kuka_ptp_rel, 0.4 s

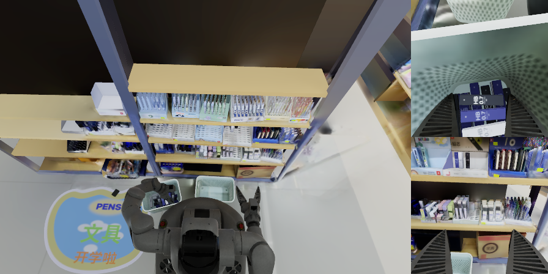R joints -128 3 9 -164 4 -17 5, 338 -270 539, 93 -2 -37, -1 -100 4, 117. L joints 0 36 115 -45 -36 -6 -32, 421 241 67, 4 -31 -95, -99 -13 0, 99. Camera -109 -12 1783, 54 0 -84, 2 -100 1

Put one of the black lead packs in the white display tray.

L: PTP_REL {A1 1.41, A2 -2.16, A3 -0.52, A4 4.58, A5 0.07, A6 -2.10, A7 -1.05}
L: GRIP(59.8)
